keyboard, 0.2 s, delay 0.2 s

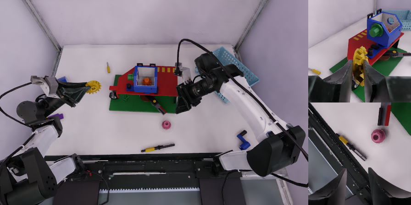R 111 637 311, -65 76 1, 59 50 63, 34. L -266 576 377, 76 -15 64, 65 3 -76, 14. Camera 837, 1 88 47, 100 -1 0

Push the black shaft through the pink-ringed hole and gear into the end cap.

R> d4 f21 s13 i5 q6 j2 x1 L> f1 s1 x14
